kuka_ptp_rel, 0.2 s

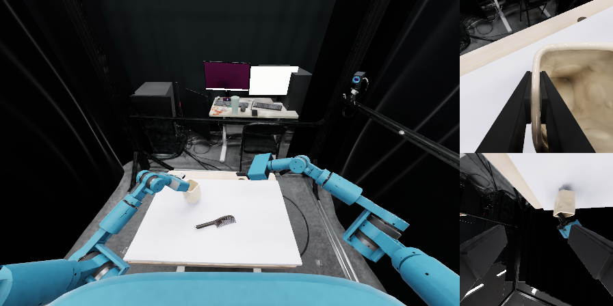R joints 151 -80 29 67 78 -41 -34, 652 -58 276, 37 79 -48, -92 38 -10, 72. L joints -113 -88 119 -89 -13 68 0, 663 254 141, 55 -32 -77, -51 -86 -1, 6. Torso joints 173. Base. Camera 57 -1 834, 79 0 -61, 1 -100 0

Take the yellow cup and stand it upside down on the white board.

L: PTP_REL {A1 -0.70, A2 -2.84, A3 1.75, A4 1.41, A5 2.74, A6 -0.04, A7 -4.28}
L: GRIP(0.0)
